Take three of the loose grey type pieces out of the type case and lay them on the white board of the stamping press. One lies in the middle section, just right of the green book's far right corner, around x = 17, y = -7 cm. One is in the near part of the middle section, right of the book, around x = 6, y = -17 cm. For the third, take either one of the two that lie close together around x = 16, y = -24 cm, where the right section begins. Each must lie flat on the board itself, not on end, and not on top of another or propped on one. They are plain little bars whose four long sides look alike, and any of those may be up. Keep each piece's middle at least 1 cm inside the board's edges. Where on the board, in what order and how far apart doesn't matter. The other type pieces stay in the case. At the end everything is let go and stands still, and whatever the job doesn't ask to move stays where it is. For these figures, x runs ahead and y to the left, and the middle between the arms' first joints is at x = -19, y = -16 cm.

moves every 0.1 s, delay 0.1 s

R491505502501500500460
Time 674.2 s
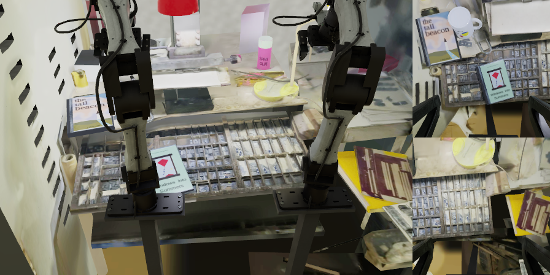C537 R581615491496588547600502506098 L446614483498588547600500504098

R483510504503500500460
R477519509501501501460
R477523511500503501460
R481524511498504501466
R481526511498505501486
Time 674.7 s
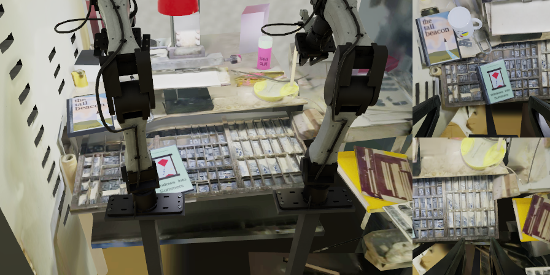C537 R573622495493588546599502510023 L446614483498588547600500504098

R480529514498505501500
R479531515497504501500
R478533514497504502500
R477533514499504502500
R475533513499504502500
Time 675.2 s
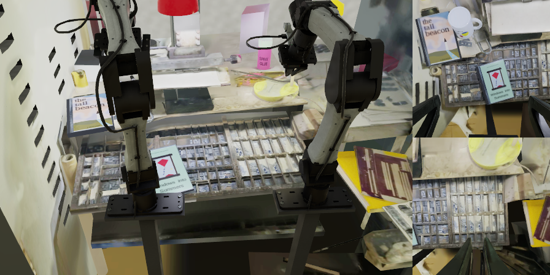C537 R563633501492589545599504510014 L446614483498588547600500504098

R484523508499504501500
R485524508499505501500
R482526511500504501500
R477533513499504501500
R485526507498504500500
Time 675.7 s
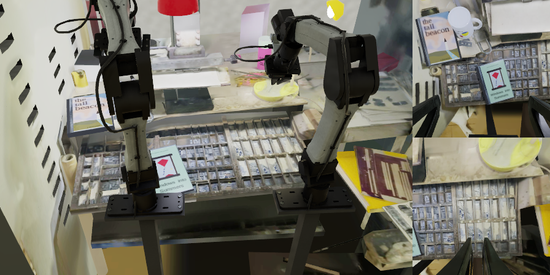C537 R554644506491588546599506509014 L446614483498588547600500504098

R486526507499504501500
R483527510501503501500
R478535511500503501500
R485528505498503501500
R485527504498503502500
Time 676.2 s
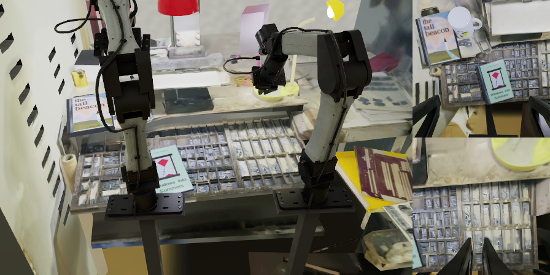C537 R546656510489588546599508508014 L446614483498588547600500504098

R482528506499502504500
R476536506498501504500
R482532501497501503500
R482531503498501504500
R481531508501501505500
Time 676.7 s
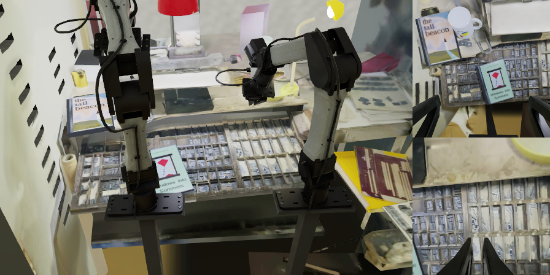C537 R539667513487588546599511508014 L446614483498588547600500504098

R480535508500501504500
R486542500496501501500
R491544497494502499500
R494546495493502498500
R496535495494502499500
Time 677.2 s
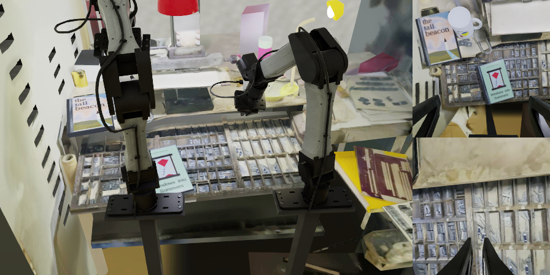C537 R533683515486589544599513507014 L446614483498588547600500504098

R496534498495502499500
R495532501497501499500
R494534501496501499500
R495526500496501499500
R496520500
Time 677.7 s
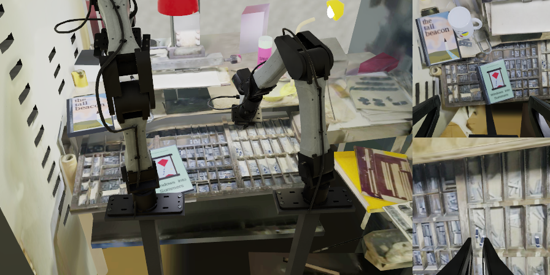C537 R533697514488592537599510506014 L446614483498588547600500504098

R495514502
R495513501501501500500
R497515497
R499515496
R501515496499502498500
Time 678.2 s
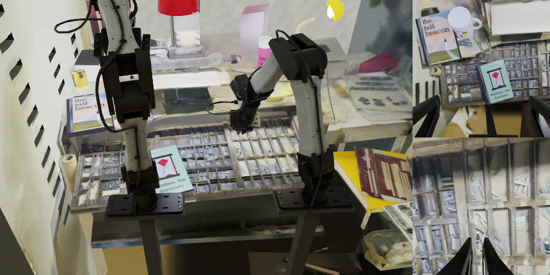C537 R531701515487591538599511506014 L446614483498588547600500504098

R501514497499502498500
R501514497499502498500
R501512497
R501509497
R500506497
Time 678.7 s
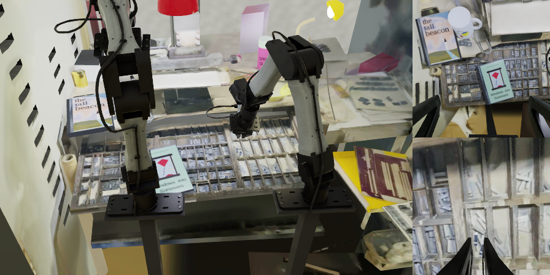C537 R532704514489592538599510506014 L446614483498588547600500504098

R500505498
R500505498
R500505499
R500505498
R500505499
R500505499
R500505499
R500505499
R500505499
R500504498
R500502499
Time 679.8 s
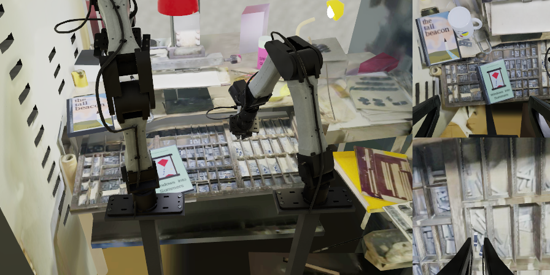C537 R531705514489592538599509505014 L446614483498588547600500504098

hold
hold
hold
R499506498
R497511496499501499500
R497515493497501498500
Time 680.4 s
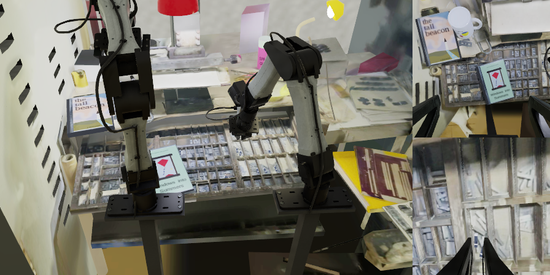C537 R531707514490592538599509504014 L446614483498588547600500504098

R497514494497501499500
R498509498
R498506501
R498506501
R498506500
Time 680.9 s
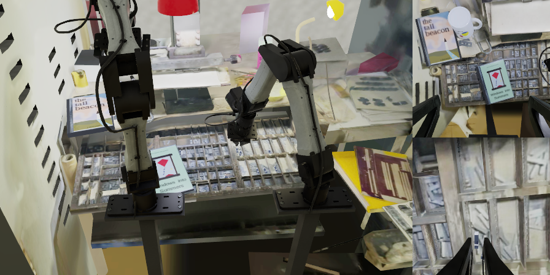C537 R530712512491593536600508503014 L446614483498588547600500504098

R499507499
R500508500
R501506500
R501503499
hold
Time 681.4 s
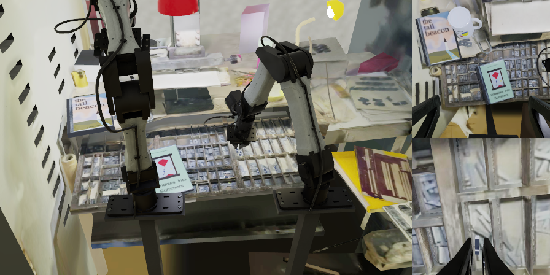C537 R530714512491593536600508503014 L446614483498588547600500504098

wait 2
R501503500
R501507500
R501510498499500499500
R502511497
R502508498
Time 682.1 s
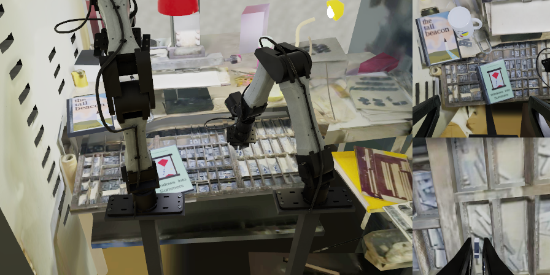C537 R530716512491593536600508503014 L446614483498588547600500504098

R502507497499500499500
R503509494497500498500
R504511492496500498500
R505513491496500498500
R505513492496500498485
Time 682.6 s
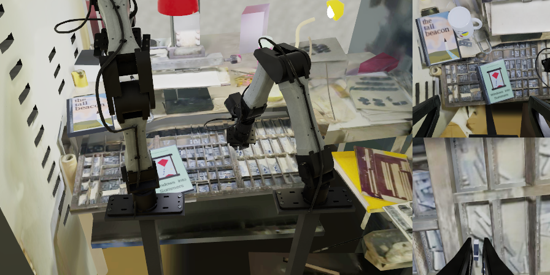C537 R530717512492593536600508503014 L446614483498588547600500504098

R505512491495500498485
R503511491495499499500
R502511491495499500500
R502511491495499500500
R502511490495499500496
R502511490495499500496
R502511491495499500496
R502511490495499500496
R502511490495499500496
R502511490495499500496
R502511491495499500496
R502511490495499500496
R501502496498500500496
R500493501501500500496
R499485502501500501496
R499477502502500501496
R499465500
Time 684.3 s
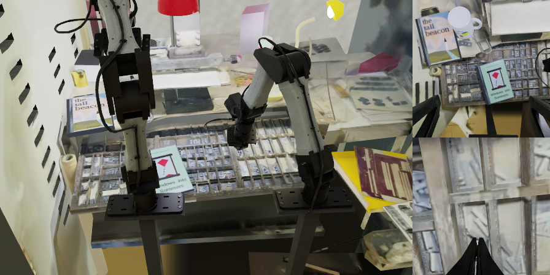C537 R531717512494593536600506503004 L446614483498588547600500504098

R498455501504500502496
R497447496505496504496
R497446490504492505496
R501445487503490504496
R503443490504489503496
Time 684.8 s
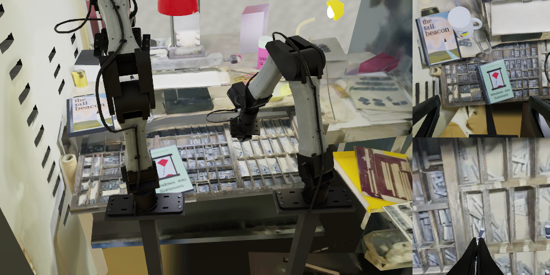C537 R533702508493593537600506505004 L446614483498588547600500504098

R499434498506487503496
R494426504507485504496
R489418514508484504496
R484410524511484506496
R486431522510488506496
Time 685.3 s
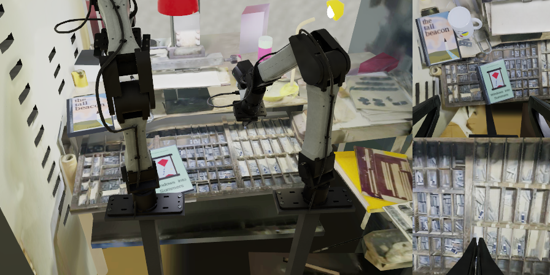C537 R532677505487592537597505522004 L446614483498588547600500504098

R487435518509488505496
R489435514506487503496
R484430523507485504496
R480430530508484504496
R476440535508483504496
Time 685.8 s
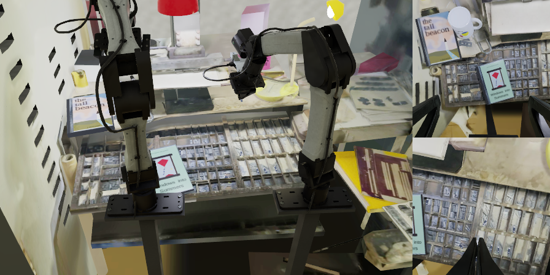C537 R528656511481590539594505534004 L446614483498588547600500504098

R473450539507483503496
R470465537506485503496
R468473534505487503496
R473482523503490503496
R477489525502494503496
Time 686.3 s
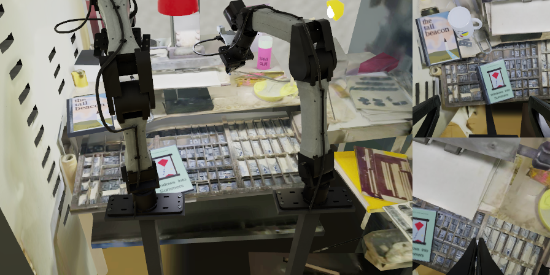C537 R518642526473587542587503548004 L446614483498588547600500504098

R478491527501498502496
R477496530
R478501529501499500496
R482507523500499500496
R485508518
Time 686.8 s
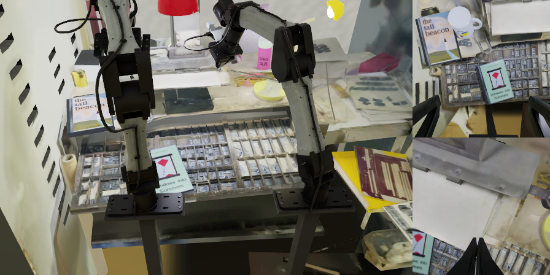C537 R510645537473587540586503550004 L446614483498588547600500504098

R490505512500500501496
R494503507
R496502505500500501496
R497503503
R497505502
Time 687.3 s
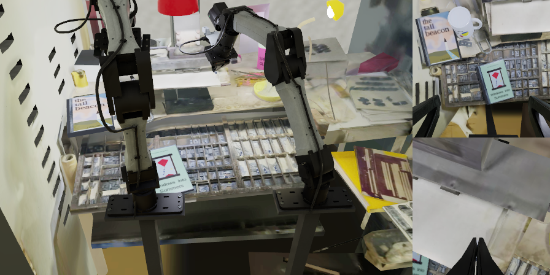C537 R507650541474588539586503550004 L446614483498588547600500504098

R497505502
R498508499499500500496
R499505499
R499505499
R499507499499500500496
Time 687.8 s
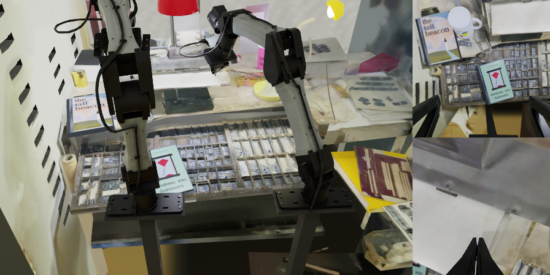C537 R507653542474588539586503550004 L446614483498588547600500504098

R499505499
R499501499
R498500500
hold
hold
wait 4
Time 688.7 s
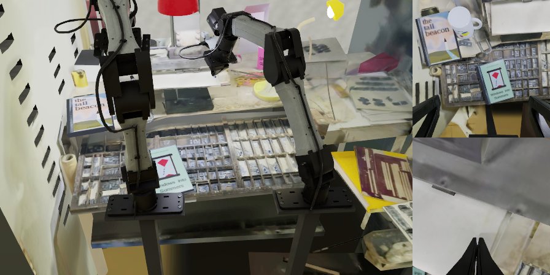C537 R507655542475589538587503550004 L446614483498588547600500504098

R499498500
R499497500
R499497500
R499499500
R499501500499499500496
R499502500499499500515
R499502501499499500515
R499500501500499500512
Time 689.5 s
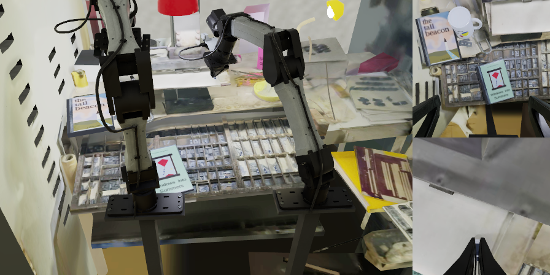C537 R507656542475589537587503550012 L446614483498588547600500504098

R499497501
R501479501504500502500
R503460502507501503500
R503452501508501504500
R502446502509500505500
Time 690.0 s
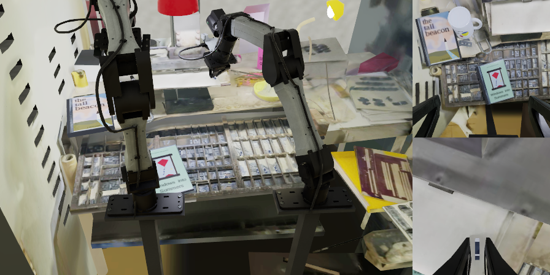C537 R507654542475589538587503550018 L446614483498588547600500504098

R504452492507500504500
R506456483507500504500
R510461469505497502500
R512467460504495499500
R510473467503494499500
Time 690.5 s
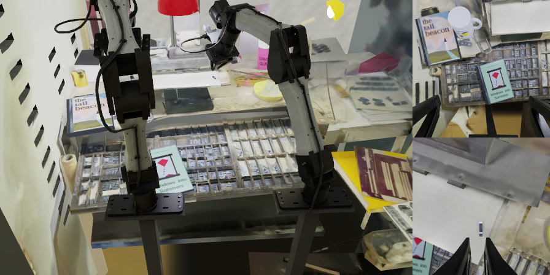C537 R509645534473588539586503551018 L446614483498588547600500504098

R510479466502492498500
R512485462499491496500
R512488455497489495500
R509485464499491497500
R510489464499491497500
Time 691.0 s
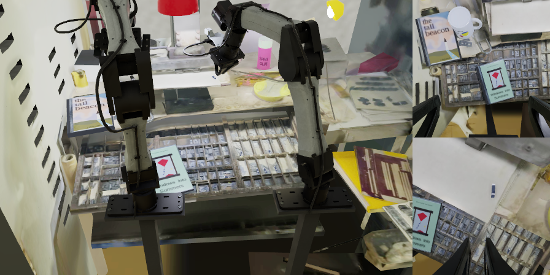C537 R512644522475591533582501558018 L446614483498588547600500504098

R513495461498490495500
R515500455496489493500
R512506457497488493500
R510511460497488494500
R510515463497488494500
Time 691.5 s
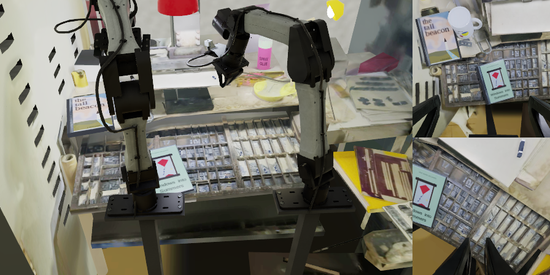C537 R515648506480595523575500567018 L446614483498588547600500504098

R508519469498489495500
R507522474498489495500
R507525475498488495500
R506514483500491497500
R505515485499491497500
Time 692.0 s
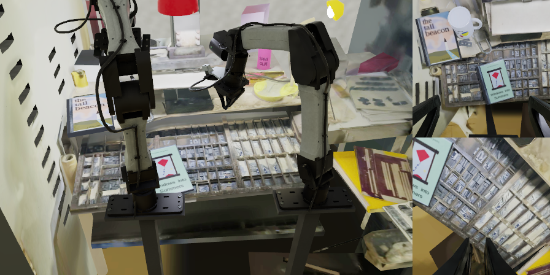C537 R518661494487598512565500576018 L446614483498588547600500504098

R503519487499491497500
R504529483497490495500
R504524486498491495500
R505529486496491494500
R505535486495490493500
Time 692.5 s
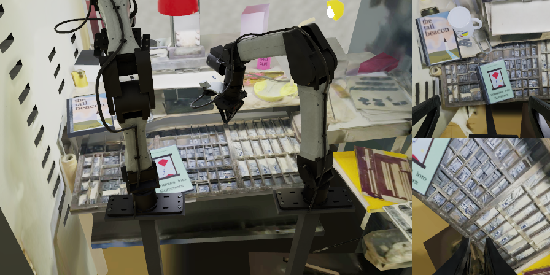C537 R518671489490599507557499582018 L446614483498588547600500504098

R505543484494489492500
R505535486495491494500
R505534486496493495500
R505535487497494496500
R506541484496493495500
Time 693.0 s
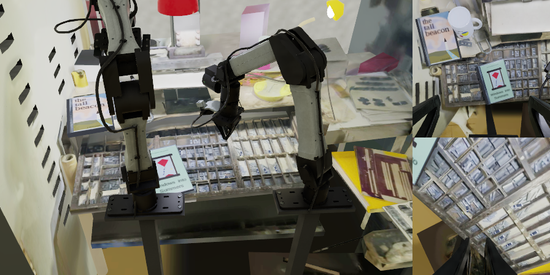C537 R518685485496600501550501586018 L446614483498588547600500504098

R507534485496494495500
R506531488497497496500
R504529492
R504530491499500498500
R506526490
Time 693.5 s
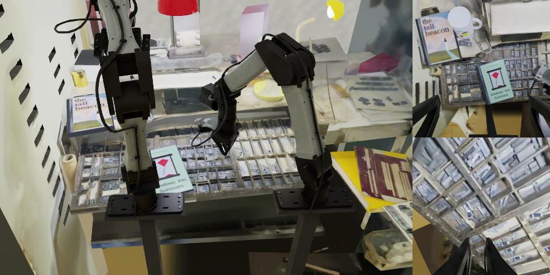C537 R518700481499600499546501589018 L446614483498588547600500504098

R505517492
R505514494
R504513495
R505513494
R505512494
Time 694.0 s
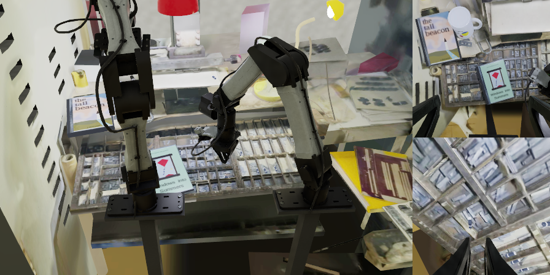C537 R517705480500600499547501588018 L446614483498588547600500504098

R504511495
R504511495
R505511494
R505509495
R506506495
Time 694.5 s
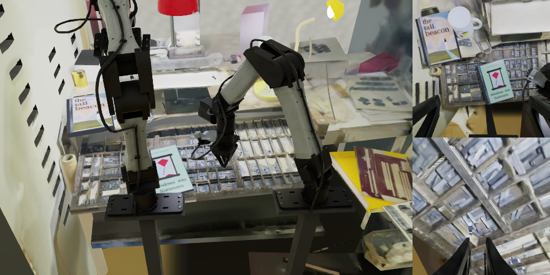C537 R517709480500600498547501588018 L446614482498588547600500504098

R505504496
R505502496
R505502496
R505502496
R505502496
R505502496
R504501497
